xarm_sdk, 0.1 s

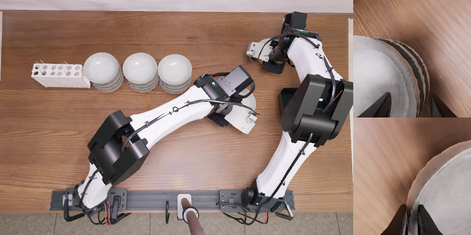R 490 -353 49, 28 -9 -96, 91 -29 30, 10. L 272 -183 97, 2 -44 -90, -78 55 -29, 37. Camera 59 -4 785, 28 -1 -96, 1 -100 1
right.set_servo_cartesian([490.1, -353.3, 49.1, 162.8, 0.1, 72.5])
right.set_gripper_position(88)
left.set_servo_cartesian([271.9, -183.1, 96.6, -161.9, -19.4, -131.5])
left.set_gripper_position(326)

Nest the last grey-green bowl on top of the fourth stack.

right.set_servo_cartesian([489.5, -352.4, 59.1, 163.0, -0.3, 72.5])
right.set_gripper_position(0)
left.set_servo_cartesian([271.9, -178.6, 105.9, -162.0, -19.3, -131.5])
left.set_gripper_position(334)
